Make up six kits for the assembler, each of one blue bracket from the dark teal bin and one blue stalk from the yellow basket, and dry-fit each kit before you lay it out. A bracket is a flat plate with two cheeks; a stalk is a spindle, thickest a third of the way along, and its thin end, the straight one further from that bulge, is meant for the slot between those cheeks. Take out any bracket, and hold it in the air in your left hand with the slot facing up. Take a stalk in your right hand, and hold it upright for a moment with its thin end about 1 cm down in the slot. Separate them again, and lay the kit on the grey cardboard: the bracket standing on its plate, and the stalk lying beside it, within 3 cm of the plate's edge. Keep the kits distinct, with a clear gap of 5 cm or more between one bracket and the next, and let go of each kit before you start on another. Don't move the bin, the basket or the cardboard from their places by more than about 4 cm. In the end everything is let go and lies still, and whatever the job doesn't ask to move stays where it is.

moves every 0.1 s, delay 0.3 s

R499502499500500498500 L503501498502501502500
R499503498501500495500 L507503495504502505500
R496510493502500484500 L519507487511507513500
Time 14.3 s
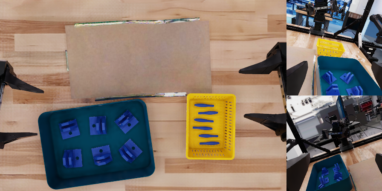C592 R541653243400491500496536593080 L447665235599507489491476403080

R494517490504500474500 L530511480518512521500
R492524485505499465460 L538514474522517525470
R491528483506498459460 L540517472523520527470
R491530482506497456473 L540518472523523527481
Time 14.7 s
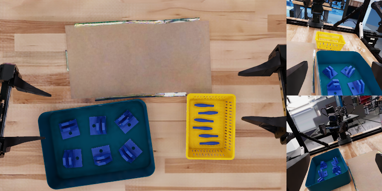C592 R540655242400505499501534594080 L452667232596522484487484402080

R491529482506497456492 L539516472521525527500
R491530481505495456500 L538516472518526526500
R492528481504494456500 L537515473515527525500
R493527483504494457500 L527511480510521518500
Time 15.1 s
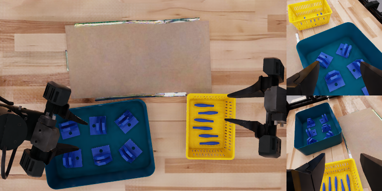C592 R537668235419559500514519597041 L468674221572564473461504408051

R494526483503494458500 L517507487506514512500
R495520487502495467500 L508503494503506506500
R497514490500496476500 L503501498501503502500
R498508494500498488500
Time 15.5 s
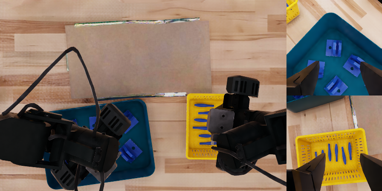C592 R534680227468595501513503599040 L480680213538587468433502426051

R499503498500500495500
hold
hold
hold
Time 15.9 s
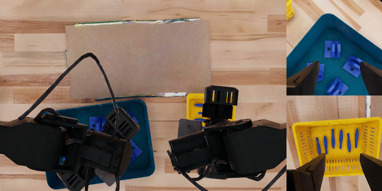C592 R534685224496600501508499600040 L482680212534588468430501429051

hold
hold
R502509501500500500472 L504509497502500502478
R505518502500500500472 L508517493504501504478
R506531503500501499482 L511530490507502506486
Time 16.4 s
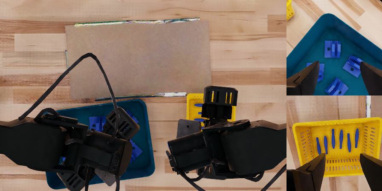C592 R534685224497600501509499600040 L482680212534588468430501429051

R506539503 L513537489508502507500
R504536502 L509533493505501504500
R502528500 L504525498
R499514499 L501513500
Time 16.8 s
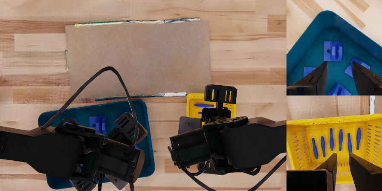C592 R536694225497600502509499600013 L485689209527592473428501430029

R500505500 L500504500
hold
hold
hold
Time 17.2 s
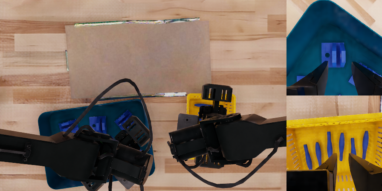C592 R536703225497600502510499600012 L486698208525594475428501431029

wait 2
R499505500 L500505500
R498510501 L500511500
R497516501500499499500 L500518500
R496519501 L501521500
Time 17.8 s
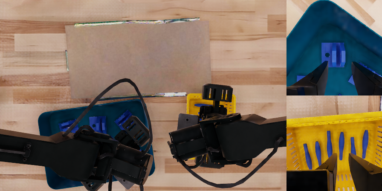C592 R536703225498600502510499600012 L486698208525594475428501431029

R497517501 L500517500
R498511500 L499512499
R499506500 L500506500
R500503500 L500503500
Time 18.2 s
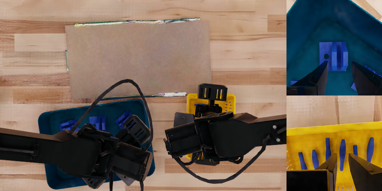C592 R535710225498600502509499600012 L486704208525594475428501431029

R501501500500499500488 L500501500499500501480
R500500500500499500488 L500501500499500501480
R500500500500500500494 L500500499500500500488
R501500500500500500494 L500500500501500500490
